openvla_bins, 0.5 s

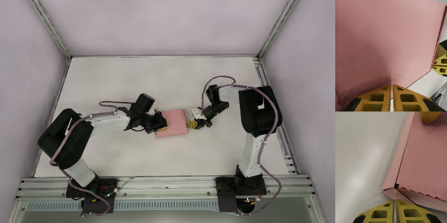R 111 72 901, -71 59 39, -42 -79 44, 0. L -11 69 880, 66 26 70, 73 -45 -52, 0. Camera 852, 0 -49 -87

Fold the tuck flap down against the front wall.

130 119 117 92 178 166 114 128 128 128 128 128 128 0
